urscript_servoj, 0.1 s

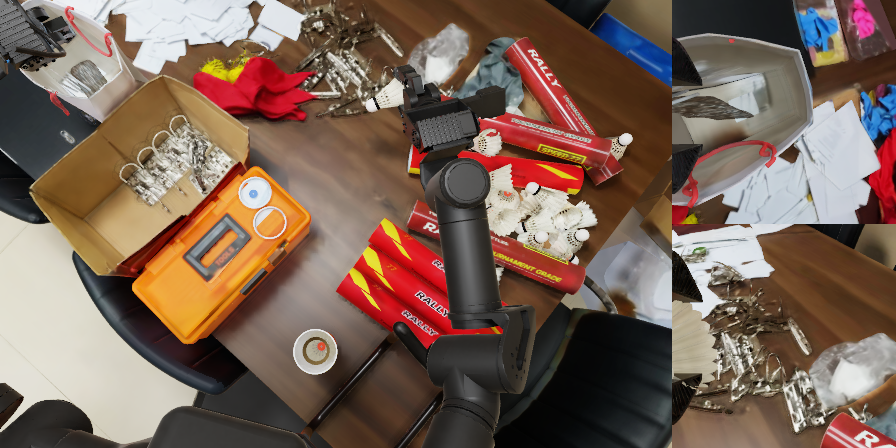R joints -64 -12 45 -52 -135 7 -52, 730 -30 251, 58 38 -72, -60 -40 -70, 53. L joints -128 66 -125 -79 158 24 72, 546 561 384, 32 43 -84, 79 -61 0, 45. Camera 247 -62 1169, 20 7 -98, 33 -94 0
servoj([-1.1208, -0.2046, 0.7814, -0.9144, -2.3485, 0.1246, -0.9138]) # right
rq_move(130) # right
servoj([-2.2424, 1.1546, -2.1838, -1.3826, 2.7498, 0.4250, 1.2648]) # left
rq_move(148) # left

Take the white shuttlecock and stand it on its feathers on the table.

servoj([-1.0828, -0.1990, 0.6592, -0.9024, -2.5586, -0.0500, -1.0222]) # right
rq_move(139) # right
rq_move(146) # left
